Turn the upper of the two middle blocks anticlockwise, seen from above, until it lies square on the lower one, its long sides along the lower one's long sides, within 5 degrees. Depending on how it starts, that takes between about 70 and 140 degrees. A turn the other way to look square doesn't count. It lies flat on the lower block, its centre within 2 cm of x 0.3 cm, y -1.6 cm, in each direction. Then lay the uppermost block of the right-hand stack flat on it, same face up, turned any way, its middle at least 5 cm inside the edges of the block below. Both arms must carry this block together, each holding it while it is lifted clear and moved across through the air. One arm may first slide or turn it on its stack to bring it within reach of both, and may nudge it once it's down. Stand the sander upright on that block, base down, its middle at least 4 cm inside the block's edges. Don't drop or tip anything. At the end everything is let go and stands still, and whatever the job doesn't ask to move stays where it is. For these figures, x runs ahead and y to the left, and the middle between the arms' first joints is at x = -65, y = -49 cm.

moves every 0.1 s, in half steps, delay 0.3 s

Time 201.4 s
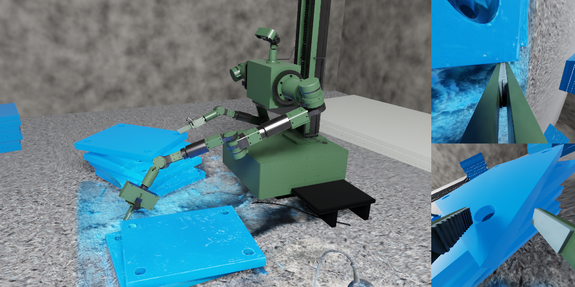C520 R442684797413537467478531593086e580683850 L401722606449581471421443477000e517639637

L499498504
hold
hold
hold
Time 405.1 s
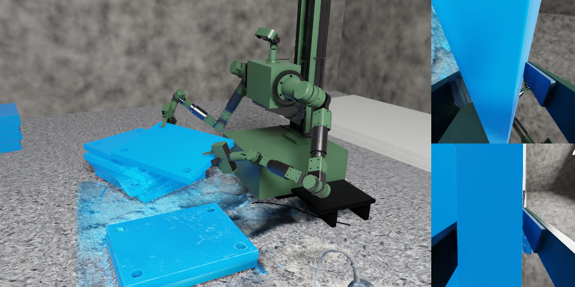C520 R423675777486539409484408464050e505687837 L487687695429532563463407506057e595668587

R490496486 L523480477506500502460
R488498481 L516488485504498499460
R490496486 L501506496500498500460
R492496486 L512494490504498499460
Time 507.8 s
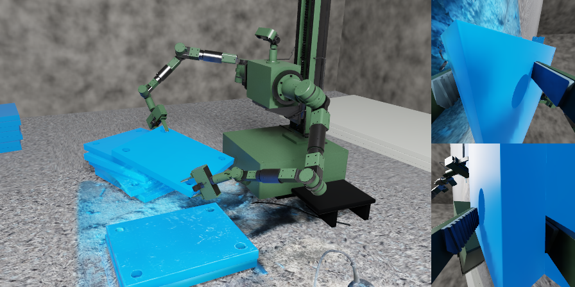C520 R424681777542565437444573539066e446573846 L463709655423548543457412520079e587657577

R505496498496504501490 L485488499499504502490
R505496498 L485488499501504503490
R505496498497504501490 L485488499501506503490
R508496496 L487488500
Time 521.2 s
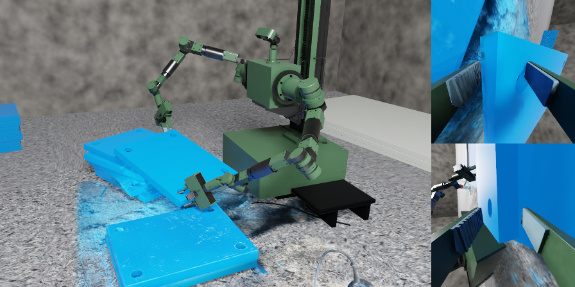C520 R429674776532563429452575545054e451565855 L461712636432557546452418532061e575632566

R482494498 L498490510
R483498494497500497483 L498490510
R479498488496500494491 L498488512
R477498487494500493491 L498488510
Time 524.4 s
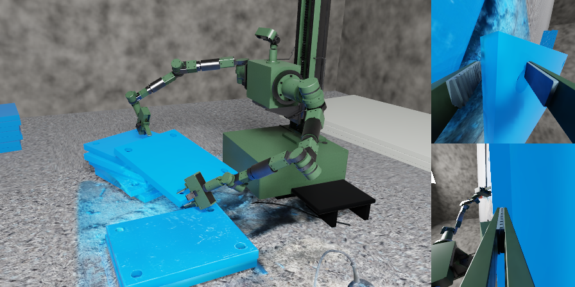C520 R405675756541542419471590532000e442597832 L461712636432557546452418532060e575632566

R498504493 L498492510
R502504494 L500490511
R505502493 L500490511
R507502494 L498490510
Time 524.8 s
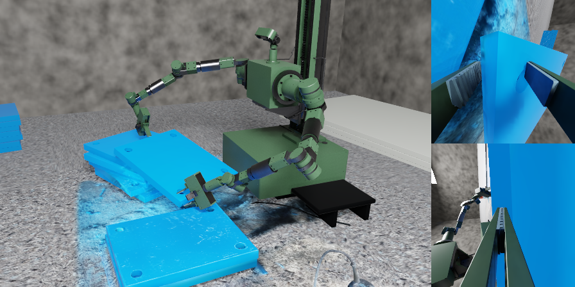C520 R405676754542542419471590532000e442598831 L461712636432557546452418532060e575632566

R506502496 L498490510
R503500497 L500490511
R504502495 L500490511
R503502497 L498490510
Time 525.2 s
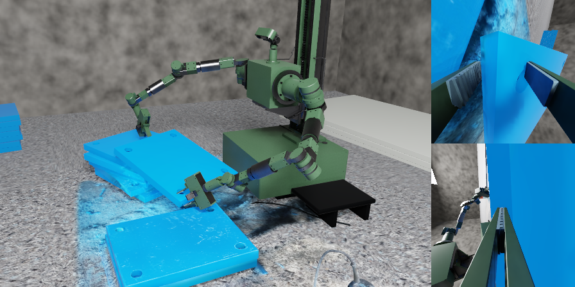C520 R407677753542541419472591532000e442599830 L461712636432557546452418532060e575632566

L500490513
L500490513
L498492510
L498490510
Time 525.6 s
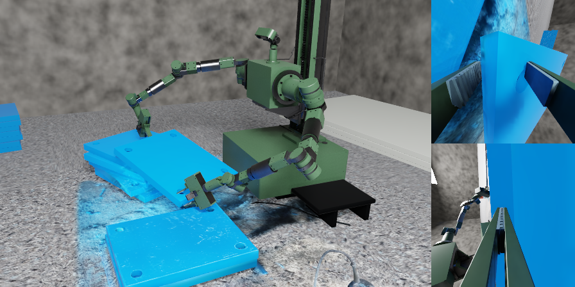C520 R407677752542541419472591532000e442598830 L461712636432557546452418532060e575632566

L500490511
L500490511
L498490510
L498490510
L500490513
L500490511
L498490510
L498490510
R503500499 L500490511
R504500495 L500490513
R506500496 L498492510
R508502496 L498492510
R506502496 L500490513
R508502496 L500490511
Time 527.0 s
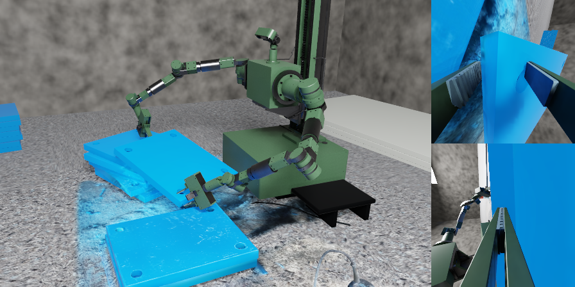C520 R408677751542541419472591531000e442598830 L461712636432557546452418532060e575632566

R507502498 L498490510
R507502498 L498490510
R508500496 L500492511
R508500496 L500490511
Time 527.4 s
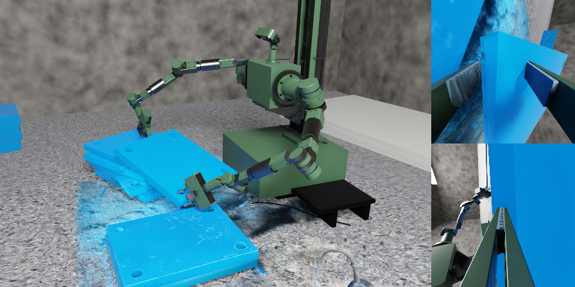C520 R408677751541542419471590532000e442596831 L461712636432557546452418531060e575632566

R510502497 L500490511
R509502499 L498490510
R507502498 L498490510
R507502498 L500490511
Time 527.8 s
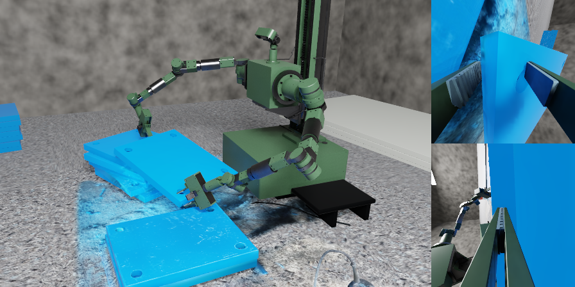C520 R408677751540542418471590532000e442595832 L461712636432557546452418531060e575632566

R507502498 L500490511
R507502498 L498490510
R507502498 L498490510
R507500498 L500490511
R507502498 L500490511
R507502498 L498492510
R507502498 L498490510
R507502498 L500490513
R507502498 L500490513
R507500498 L498490510
R507502498 L498492510
R507502498 L501492509
R510502497 L503490510
R510502495 L505490508
R513504494 L506492507
R513504494 L508492507
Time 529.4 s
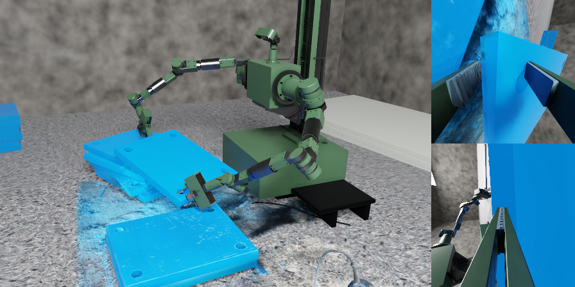C520 R408677751539542418471590533000e442595832 L461712636432557546452418531060e575632566

R514504492 L509492505
R514504492499496497500 L509494505
R514504492 L507494505
R511504493 L507492505503500499490
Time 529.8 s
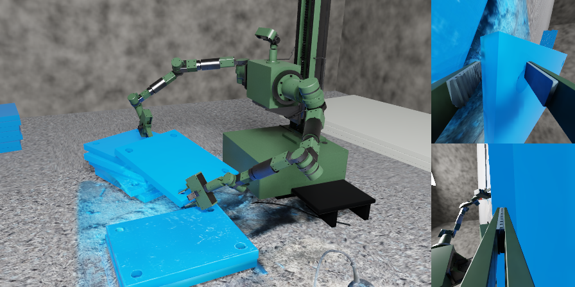C520 R409677751539542418471590533000e442595833 L462712636432557546452418531060e577632565

R512504491 L507492505
R511504493 L502492505
R513504494 L504494506
R512504491 L507494505504498499490
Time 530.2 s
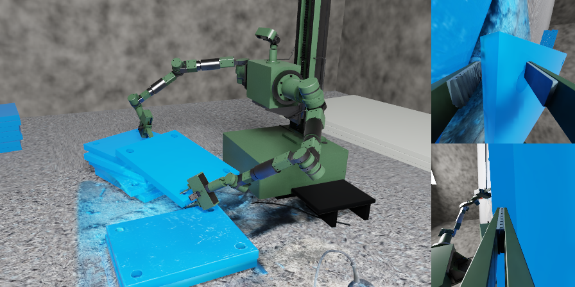C520 R410678750540542419471590532000e442595832 L464712635432557546452418531059e578631565

R511504493 L505494504
R511504493499496497500 L504494506
R512504491 L505494504
R511504493 L503492503
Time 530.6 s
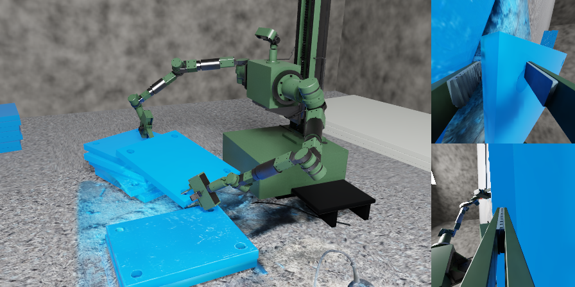C520 R410678749540542419471590532000e442595832 L466712635432557546452418531059e580632564

R511504493 L503492503
R514504492 L505494504
R511502493 L502494505
R511504493 L502494505
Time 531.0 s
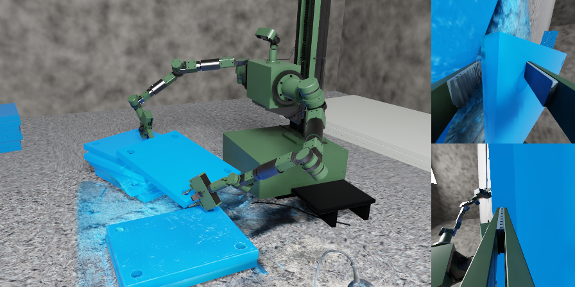C520 R411678749542541419471590531000e442596831 L467712635432557546451418530059e581632564

R500500500500500500500 L500500500500500500490
R500500500500500500500
R508502501 L491496507
R501498503 L481494512
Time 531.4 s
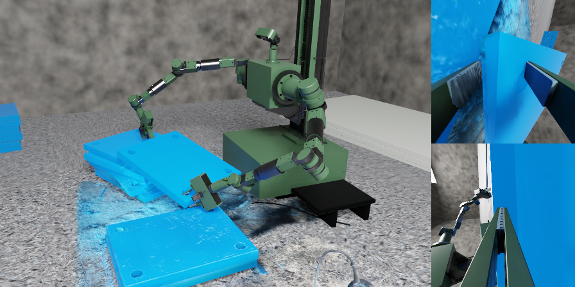C520 R411678748542541419471590531000e442596831 L467712634432557546451418530059e582632564

L486494510
L462472533505502504483
L480490514501502503483
L445464546505504508483
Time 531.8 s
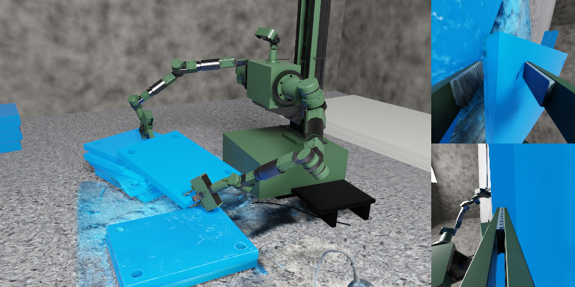C520 R411678748542541419471591531000e442596831 L467712634432558545451418530054e581631564

L475490516502500501483
L472488524501502503483
R508506495 L454468545504506506483
R508506495 L444468548504506506485
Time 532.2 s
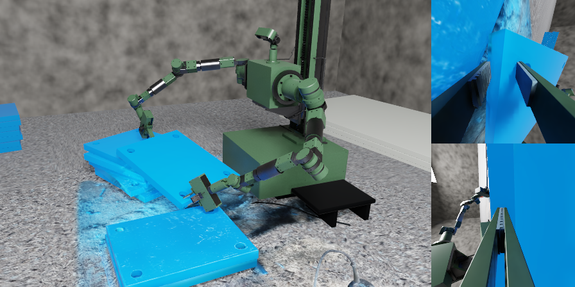C520 R411678750543541420471590531000e442596831 L465712632431557545451418530029e580632564

R503504499 L475486523501502503487
L439442556507508511491
L468476524502504505494e472496507
L497508490
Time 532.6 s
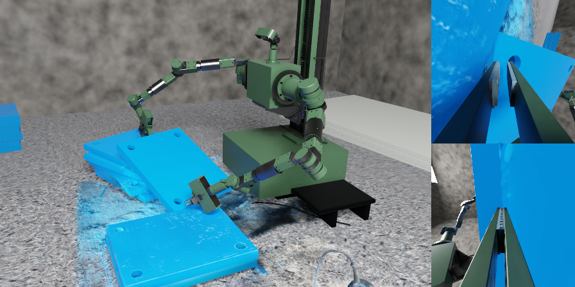C520 R411678749543541419472591531000e442596831 L463712636432557546450418529006e578631565

L501506492
L501508492
L500506494
L500506494
